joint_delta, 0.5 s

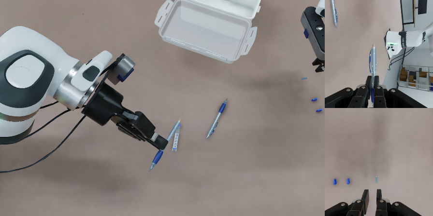R joints 32 8 -18 -142 7 151 -93, 470 -421 81, 3 1 -100, 98 18 4, 17. L joints 28 64 -78 -142 -25 171 25, 224 -5 160, -43 -81 -41, -26 -32 91, 8. Camera 0 -3 799, 43 -1 -90, 0 -100 1

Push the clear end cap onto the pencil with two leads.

R488567513533538512469499 L500500500500500500500497
